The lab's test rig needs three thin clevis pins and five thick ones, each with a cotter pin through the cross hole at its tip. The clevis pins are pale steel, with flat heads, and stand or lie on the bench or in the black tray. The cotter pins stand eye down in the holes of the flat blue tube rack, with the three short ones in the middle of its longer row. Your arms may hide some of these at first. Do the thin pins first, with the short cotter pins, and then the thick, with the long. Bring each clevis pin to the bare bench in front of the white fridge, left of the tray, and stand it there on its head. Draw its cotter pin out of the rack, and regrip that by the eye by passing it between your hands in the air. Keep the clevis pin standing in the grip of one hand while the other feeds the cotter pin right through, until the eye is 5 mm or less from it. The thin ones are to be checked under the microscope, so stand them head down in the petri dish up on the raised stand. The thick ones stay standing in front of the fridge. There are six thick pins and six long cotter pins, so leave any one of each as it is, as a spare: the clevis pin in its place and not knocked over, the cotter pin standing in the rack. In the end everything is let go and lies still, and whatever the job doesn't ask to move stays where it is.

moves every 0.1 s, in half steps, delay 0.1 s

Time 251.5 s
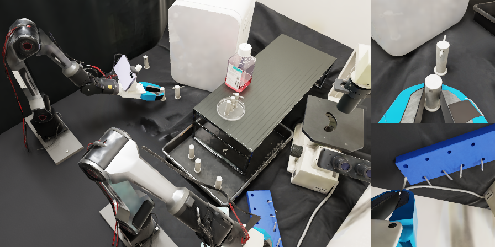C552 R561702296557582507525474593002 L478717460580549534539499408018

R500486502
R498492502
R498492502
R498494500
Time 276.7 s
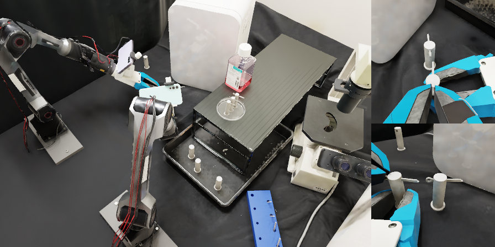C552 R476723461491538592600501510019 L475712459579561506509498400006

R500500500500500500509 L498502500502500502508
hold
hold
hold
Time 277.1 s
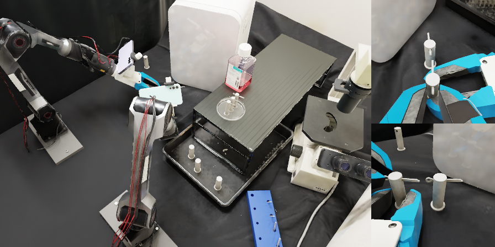C552 R476723460491538592600501510028 L475712460579561506509498400013

L488492498
L475488498498500498500
L461478498501494496500
L453470495503490493500
R502494488 L461470508507480495500
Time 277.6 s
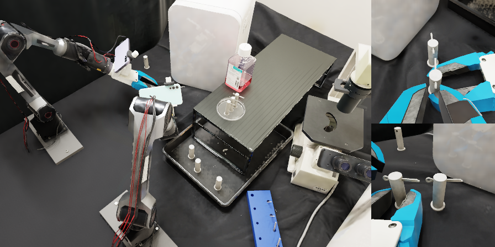C552 R476723460491538592600501510028 L471709460580560509512500401013

R504488473 L470476529508468499500
R504470459 L473484552507458503500
R509452450 L474488560503454506500
R512442442497502490500 L476492560499454506500
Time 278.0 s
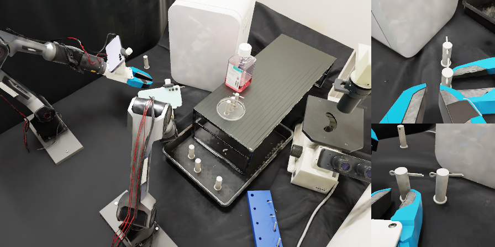C552 R476720454490540591599501510028 L466705466576559527530505405013

R512444432491506483500 L478492560497456507500
R510462444489506483500 L485488549498466502500
R509474438487504478500 L489486546498468502500
R510480430482506472500 L490488546497466505500
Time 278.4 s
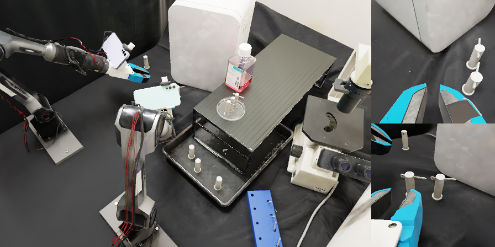C552 R478712445495544590599494508028 L463704473568562540548505412013

R509484438484504474500 L492492540497470505500
R511486434482504476500 L488498540495470507500
R511486426480504477500 L485502538493470507500
R513488423480504477500 L489500536493474507500
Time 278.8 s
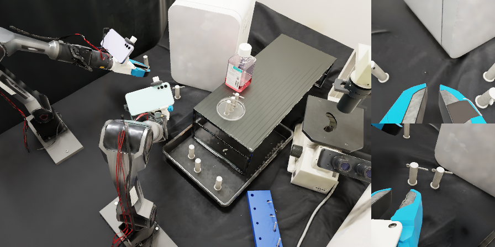C552 R479708433504553585597479508028 L462702480557564551565503424013

R518490419480502475500 L489500534493472507500
R524490418480500475500 L488502532493472507500
R526490415478500477500 L488502532493472507500
R533492418478498477500 L489502534493470505500
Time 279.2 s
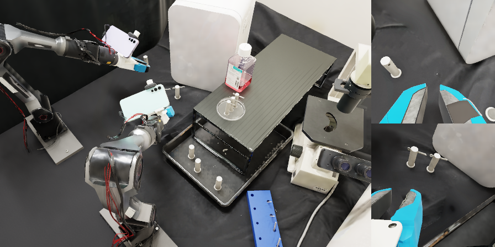C552 R483705419513560579593465511028 L460701485547568557576503435013

R541494419478498477500 L490502532493470505500
R545496419478496475500 L490502532490470503500
R553498422478494475500 L490504530490470503500
R556498425478494475500 L488504530490468503500
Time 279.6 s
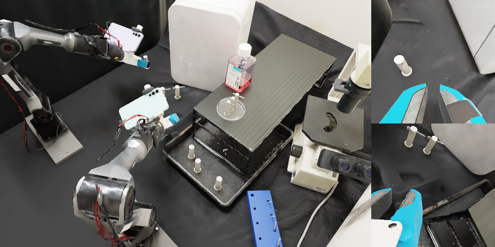C552 R490702406520566572587454517028 L459701490536571560585501448013

R554498429478494475500 L488506530490468503500
R559496433478494477500 L488506528490470503500
R566494438478494475500 L488506528490470503500
R565490444478492475500 L488506528490470501500
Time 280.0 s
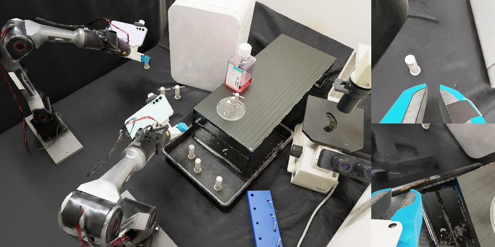C552 R500703394527572564580446527028 L458701494525575562593500463013

R563488448478494477500 L486506530488470502500
R567486448479494479500 L486508530488468502500
R567486446479494479500 L482510531488468502500
R569488446477492479500 L482512529490470501500
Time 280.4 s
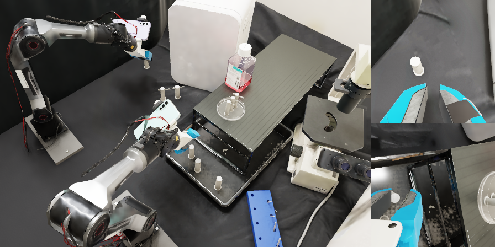C552 R511702384534576555572441536028 L458702497515579560598498478013

R567488444477490481500 L482512529490472501500
R569488444477490481500 L484512529490474501500
R567490444475490483500 L486514526490476501500
R567494444475490483500 L485516524492478503500
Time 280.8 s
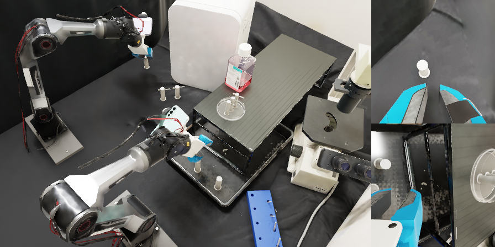C552 R522700374540579547564439547028 L457703501507582557600497492013

R566496442476490485500 L485516522492480503500
R566496442476488485500 L487518520494484503500
R566496442476488487500 L487520520494488503500
R566494442476486487500 L487520520496490503500
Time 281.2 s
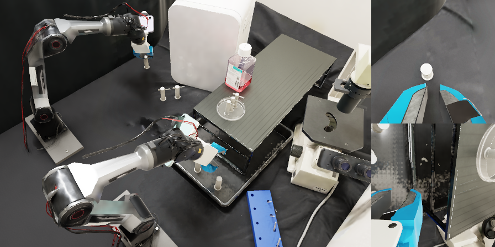C552 R533700364545581538556441558028 L456705503502584555600498501013

R566494442476486487500 L490516516498492502500
R566494442476484487500 L491508509
R566494442476484487500 L493504507
R566496442474482488500 L493502507
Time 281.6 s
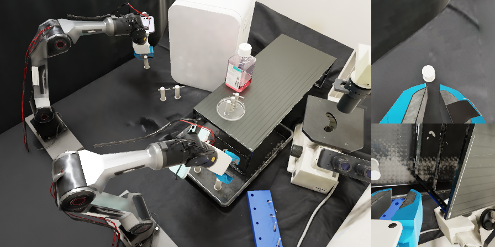C552 R544699354548582530548446570028 L456707504500584554600498504013

R568498440474482490500 L493502507
R568498440474482490500 L493502507
R568502440476480489500 L493502507
R565504446478480491500 L495500505
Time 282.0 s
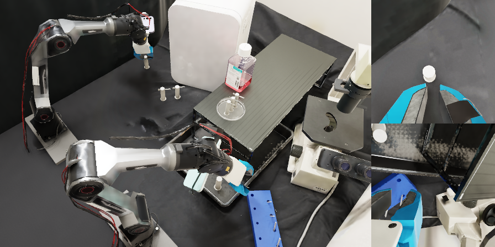C552 R554699344549584523538455581028 L456707504499584554600498504013

R562504453480482491500 L497500505
R547498473487488492500
R542500480491492491500
R538504482493492493500
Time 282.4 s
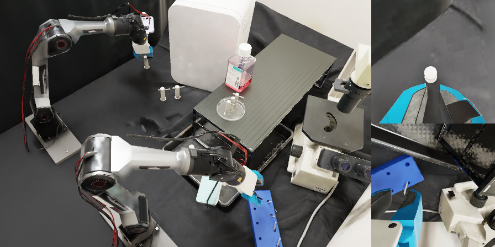C552 R560701338550584520530461587028 L455708505499584554600498505013

R537506478491492493500
R536504483493492493500
R532502487495496495500
R527502492497496494500
